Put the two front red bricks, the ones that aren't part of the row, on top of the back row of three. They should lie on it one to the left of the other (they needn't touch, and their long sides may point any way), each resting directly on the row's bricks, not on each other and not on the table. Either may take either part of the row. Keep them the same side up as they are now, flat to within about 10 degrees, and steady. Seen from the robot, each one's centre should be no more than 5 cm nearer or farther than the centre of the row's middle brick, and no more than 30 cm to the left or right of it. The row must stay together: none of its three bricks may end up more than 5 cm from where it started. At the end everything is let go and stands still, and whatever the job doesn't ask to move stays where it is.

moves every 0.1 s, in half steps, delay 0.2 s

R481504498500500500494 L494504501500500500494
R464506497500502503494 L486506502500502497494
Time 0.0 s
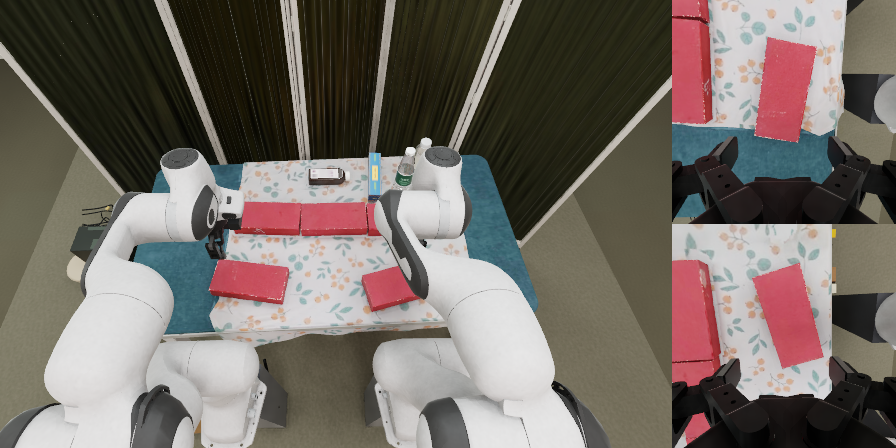C558 R551712369500600500498500400085e551625251 L425711368500600499504499400085e427625251

R434516496501502506487 L475516503501504496488
R411524493499504507493 L465524505501506493493
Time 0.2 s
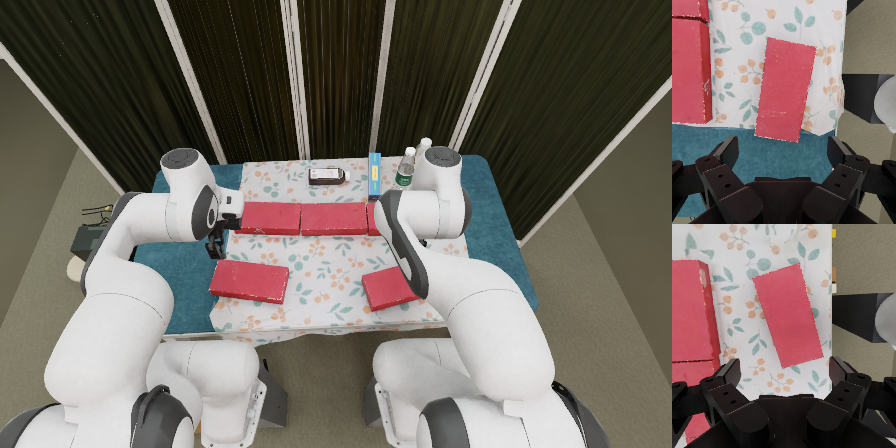C558 R551712369500600500498500400082e551625251 L425711368500600499504499400082e427625251

R412530492501506506493 L463530504499506494494
R411540490501506506493 L459540503498506493494
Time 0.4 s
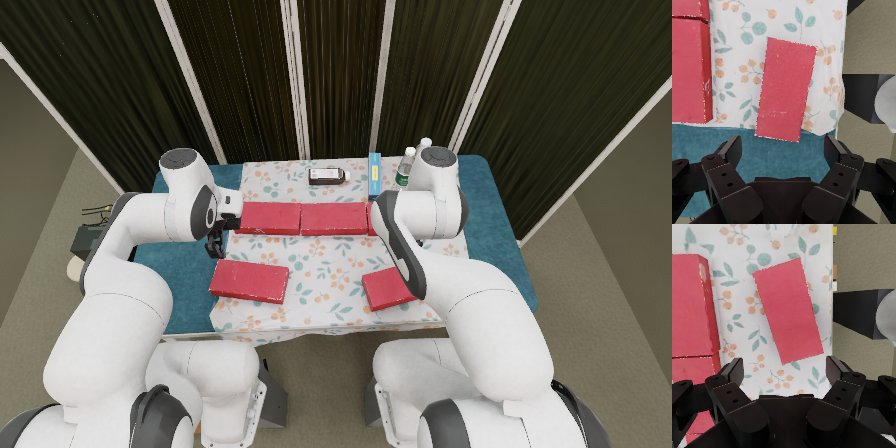C558 R547712369499600500498500400076e552625251 L424711368501600499504499400075e427625251

R411546490499506507494 L459550503497506495494
R405552491498506509494 L455556505497508495495
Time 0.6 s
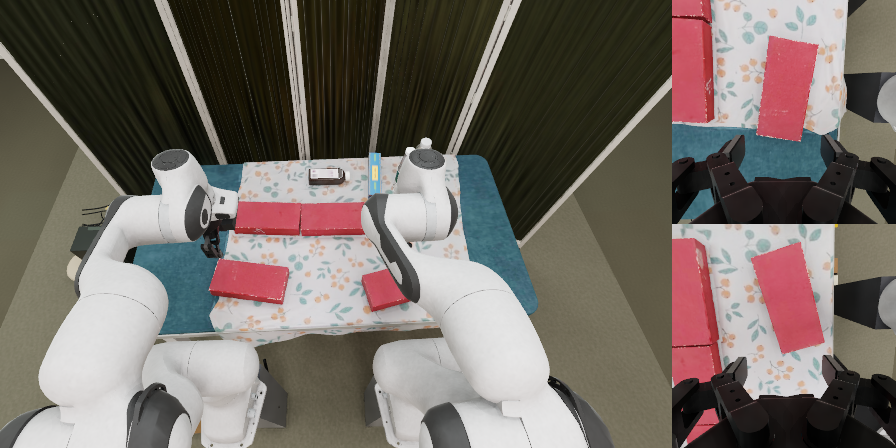C558 R540713368498600501498501400072e552625250 L422711368503600500503500400072e426625251

R427544493498506506500 L463548504498508496500
R425548494498506506494 L463552504497508498493
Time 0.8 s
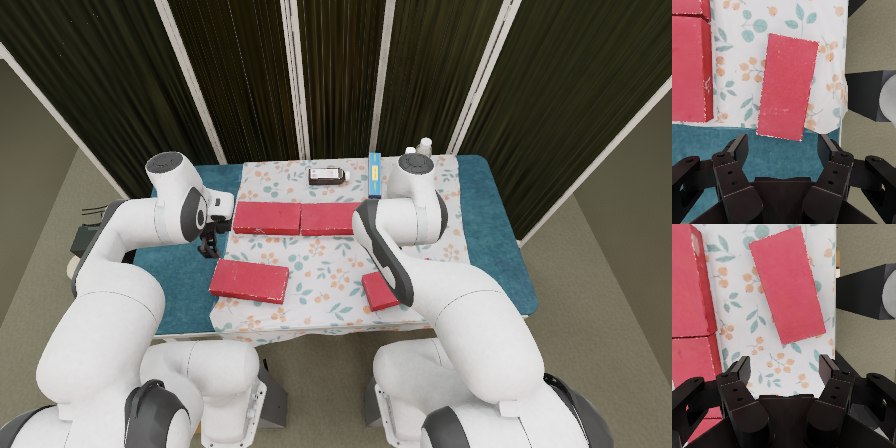C558 R534715368497600502497502400066e552625251 L420714368504600500502500400066e426624252

R423552495497506508493 L461554505497508498493
R411560493497508508494 L458558505498508496494
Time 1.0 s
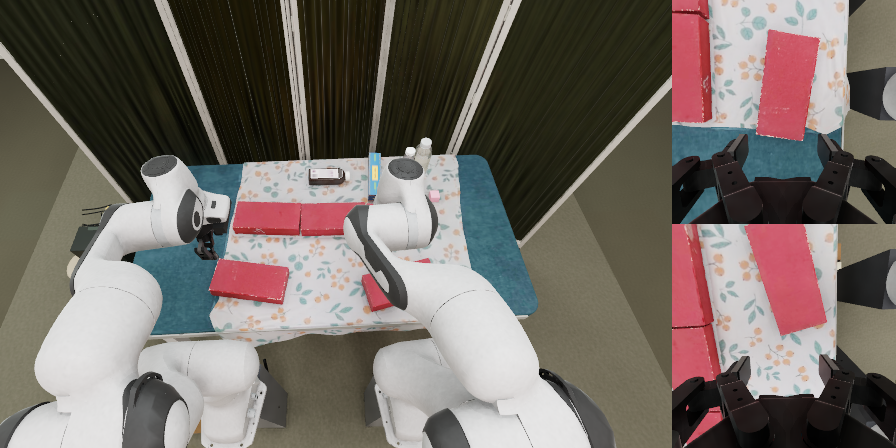C558 R529717367496600502497502400066e553625251 L417716369506600500501500400066e426624253

R428552494495506506500 L462550503497506498500
R427556493495506506500 L460554502497506498500
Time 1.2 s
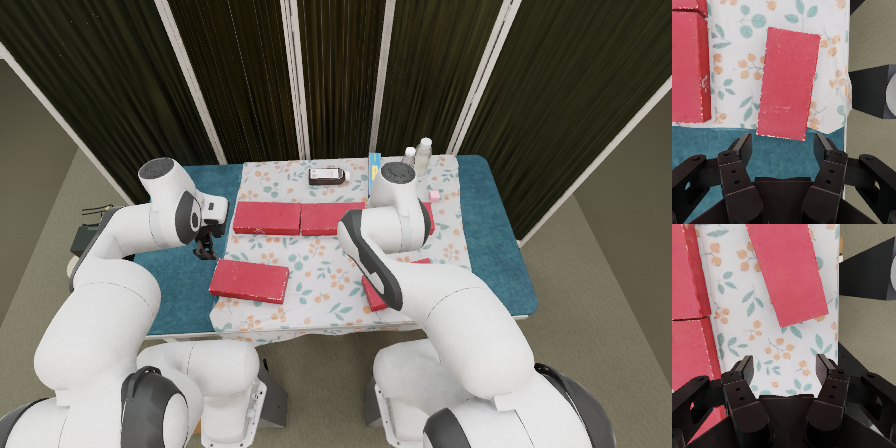C558 R524720367494600503496503400060e553624252 L416719369507600500500500400059e425623254

R423558495495506506500 L460558502497508498500
R413562494497508508500 L458564502497508498500
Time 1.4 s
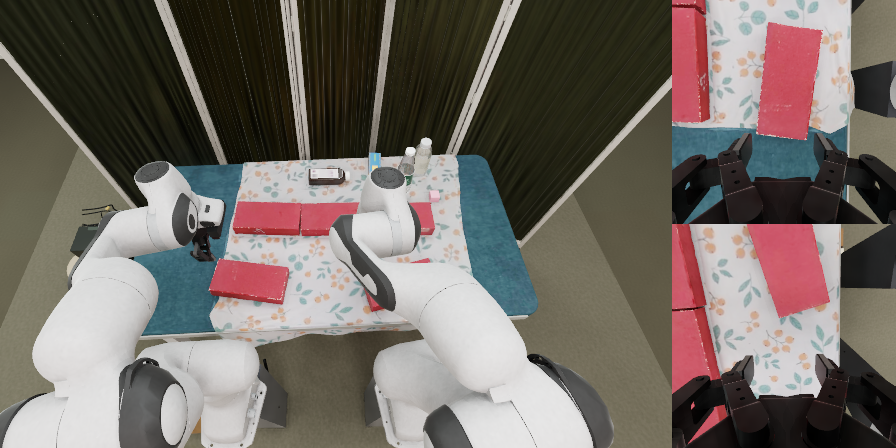C558 R518723367493600503495502400060e553623254 L414721369509600500500500400059e425622256

R431554494495506506500 L463556501497508498500
R428558491495506506500 L462558500495508496500
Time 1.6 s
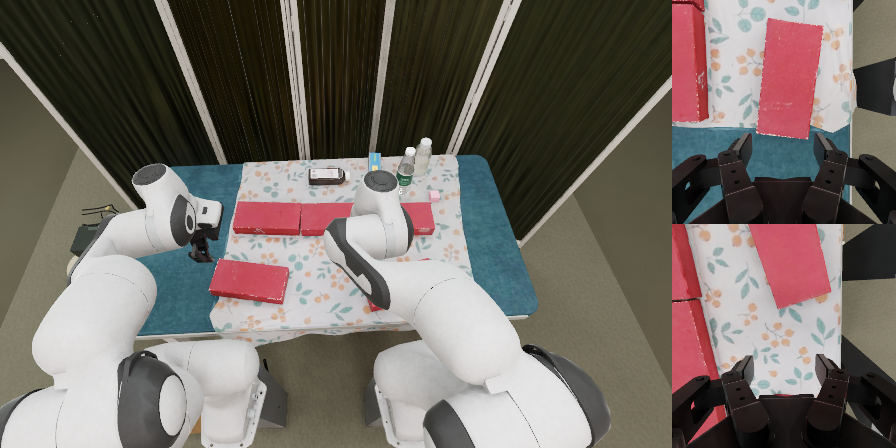C558 R514725367492600503494502400060e553622257 L412724370510600500499501400059e424622258

R427560493495506506500 L462560500495508496500
R417566493497506508500 L459566500497508498500
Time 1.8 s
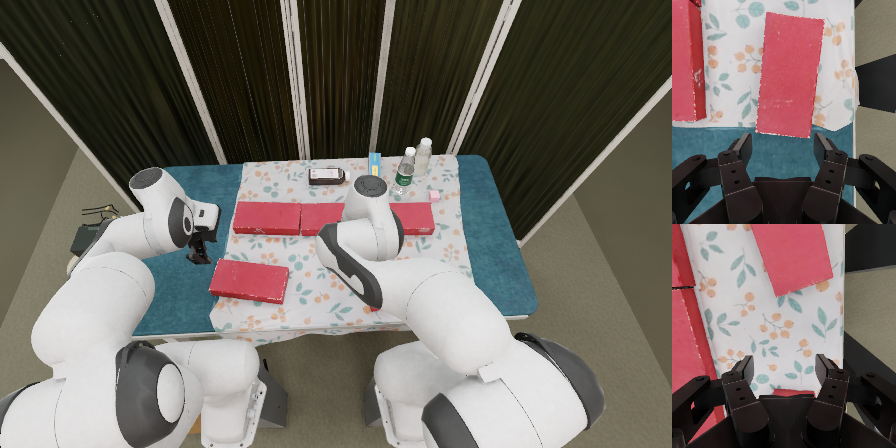C558 R508728366491600503494502400060e552621260 L410727370511599500498500400059e424621261

R432558489496506505500 L466558501497506498500
R429562490495506506500 L467562500497506498500
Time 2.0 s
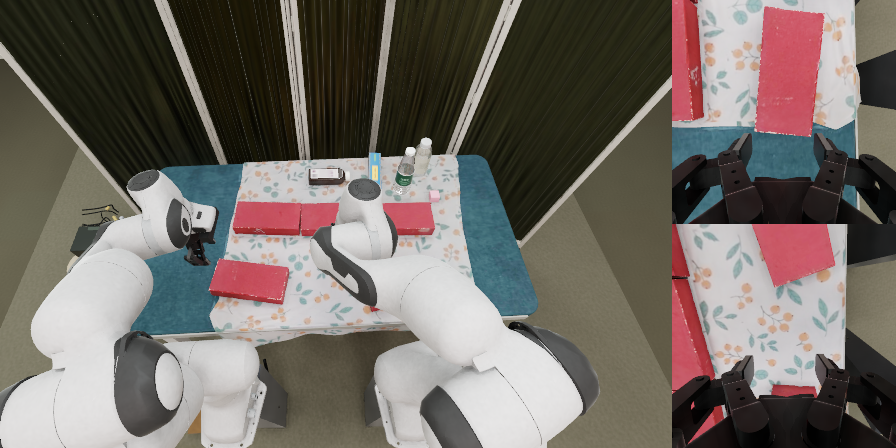C558 R504731366489599503493502400060e551620263 L408730370512599500496500400059e423620263

R426564490495506506500 L464564500497508495500
R418568491495508506500 L463570501498508493500
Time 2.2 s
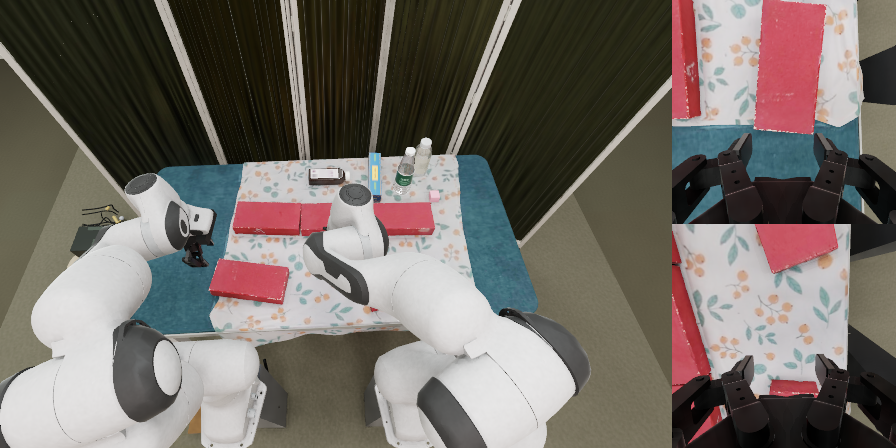C558 R498735366488599503493503400060e550619267 L406733371513599499496500400059e422619266

R432558492495506506500 L470558499497506495500
R428560491493506505500 L474562500498504493500
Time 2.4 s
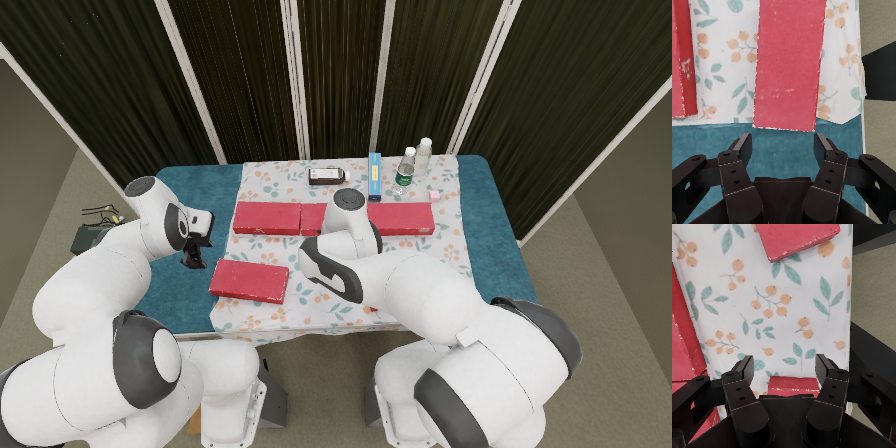C558 R494738365487599504492503400060e549618270 L403736371513599499494500400059e421619269

R423560495495506506500 L478564503498506493500
R411566496494508508500 L473570504499506492500
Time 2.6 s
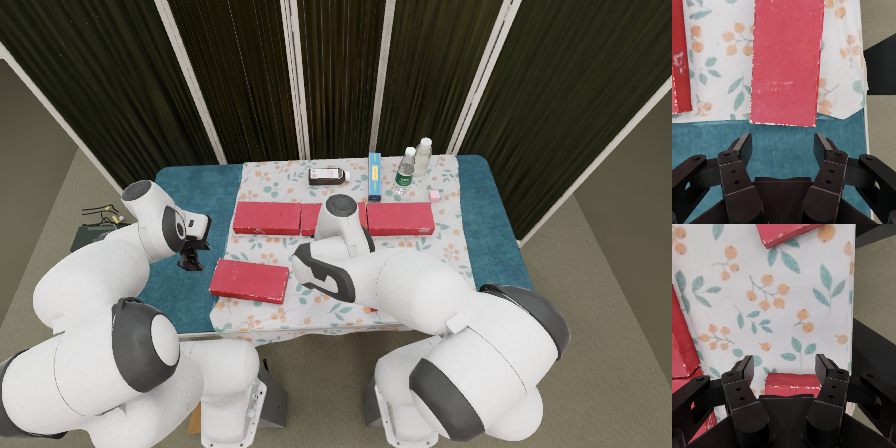C558 R490742365486599504491503400060e547618275 L401740371514599498493499400059e421618273

R424556496494506508500 L479560504498504493500
R427556496492506507500 L481560505498504493500
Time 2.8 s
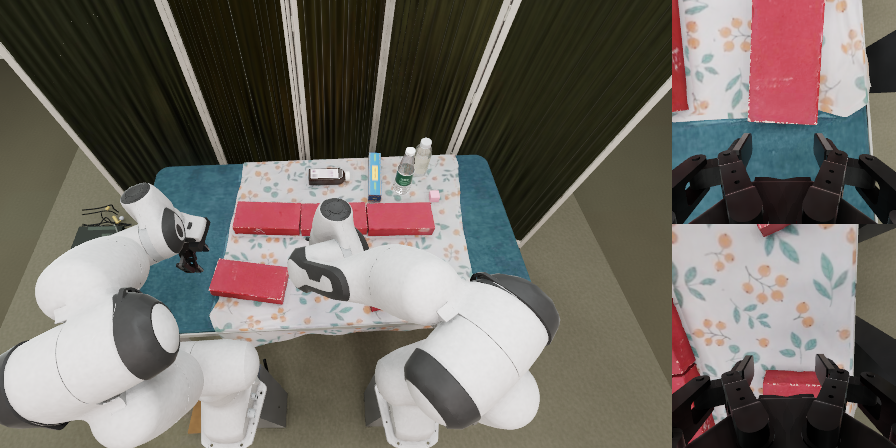C558 R486745365486599505491503400060e546617279 L399743371515599499492500400059e420618276

R434554496493506505500 L484554508498504493500
R437550496495506506500 L485550509499504494500
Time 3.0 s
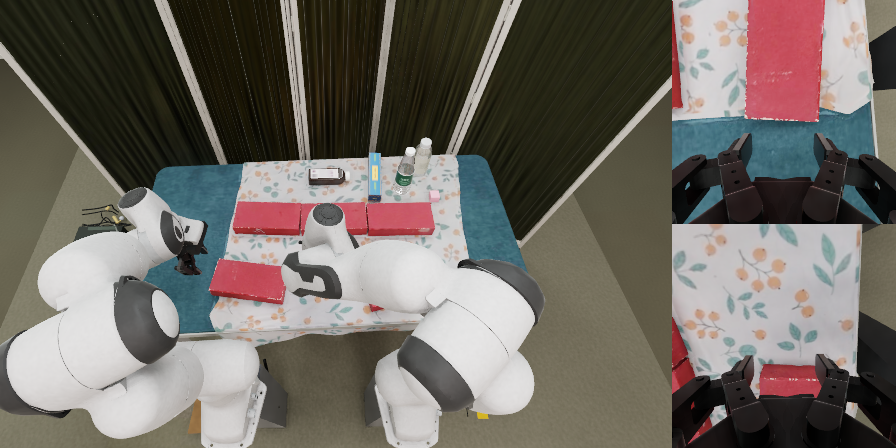C558 R481748364484599505490503401060e543617284 L397747370516599498491500400059e419617280

R443546495495506506500 L483546509499504494500
R453540495495504503500 L485538509498504496500
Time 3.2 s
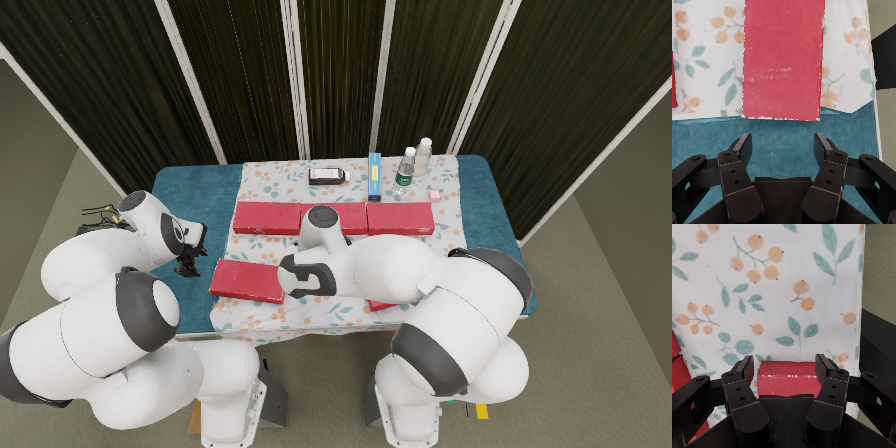C558 R477751364483599504489503401060e541617288 L396750370517599498491500400059e419617283

R460534496495504503500 L487534510498504496500
R464530497495504503500 L488530511
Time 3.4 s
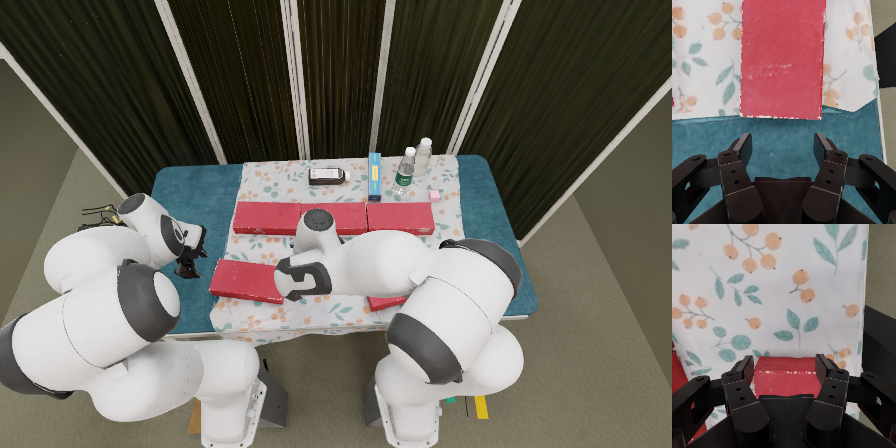C558 R474753364482598504489502401060e540618292 L395752370518598498490500400059e418617286

R467528497 L490528510
R467528497 L488528508
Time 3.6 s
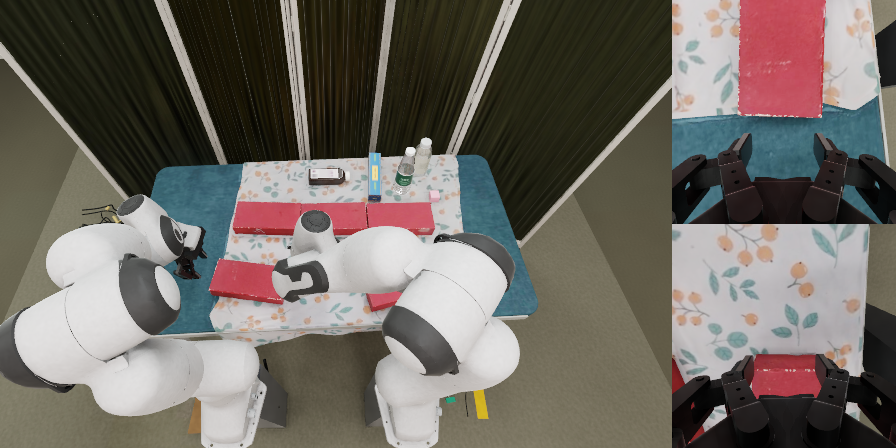C558 R472755364482598504489502401060e539618294 L395753371518598498490500401059e418617288

R468528495 L489528507
R470528496 L489528507498504496500
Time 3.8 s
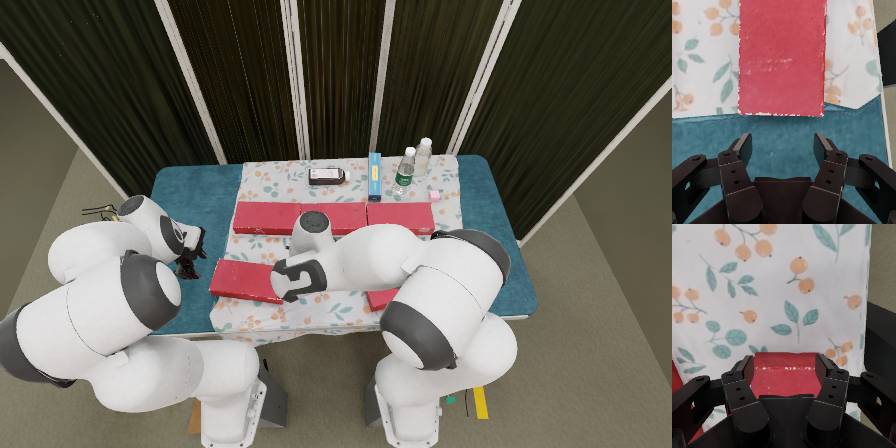C558 R470756364481598503488501401060e538618296 L394754371519598498490500401059e418617289

R474526497 L491526508
R478522498 L491524508
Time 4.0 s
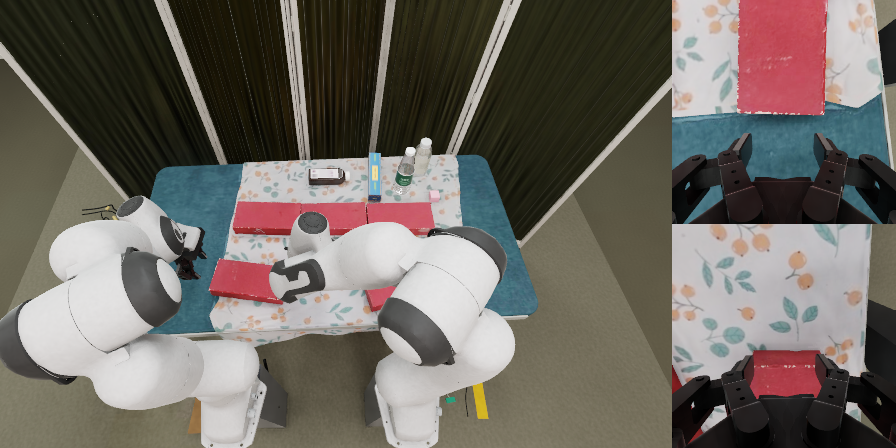C558 R469757364481598503488501401060e537619297 L394755371519598498490500401059e418617290

R483518499 L494520508
R486516499 L495518506
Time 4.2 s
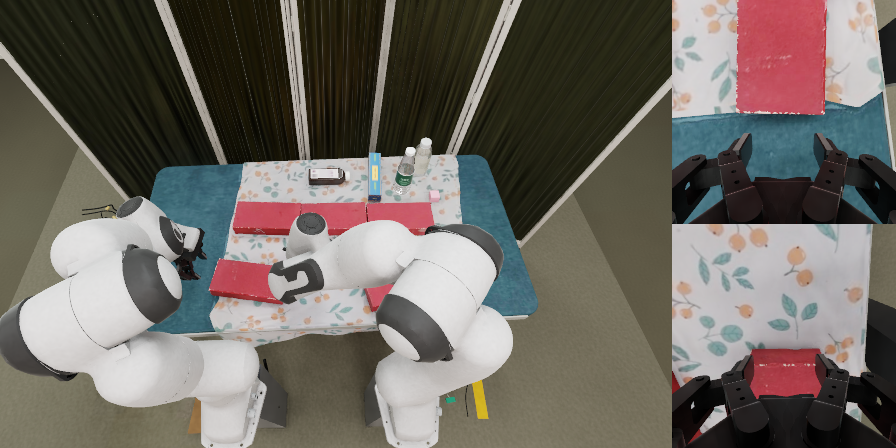C558 R468758363480598503488501401060e537619299 L393756371520598498489500401059e418617292

R487516497 L495516506
R488516498 L495516506
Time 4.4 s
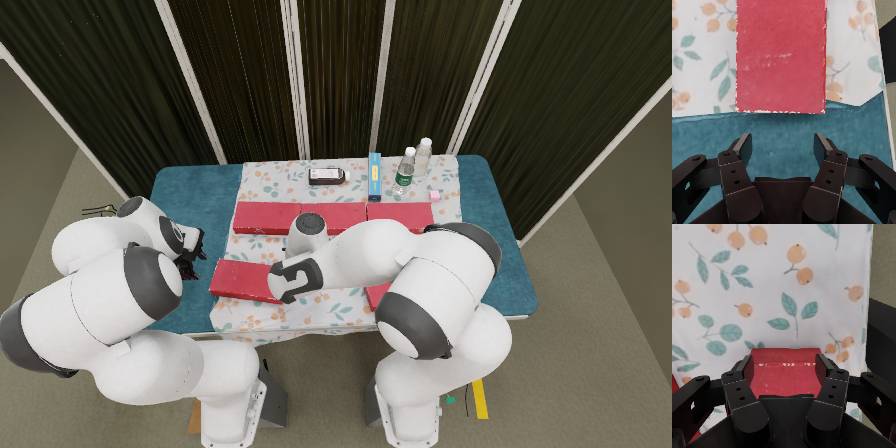C558 R467758363480598503488500401060e537619299 L393756371520598497489499401059e418617292

R490514497 L495516506
R491512498 L495516506
